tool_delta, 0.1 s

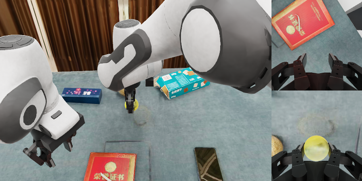R -28 637 619, 0 100 2, -1 2 -100, 47. L -204 529 341, 0 100 0, -59 0 -81, 47. Camera 702, -1 68 74, 100 1 0

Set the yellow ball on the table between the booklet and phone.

R501511492497500500460 L500500500500500500499
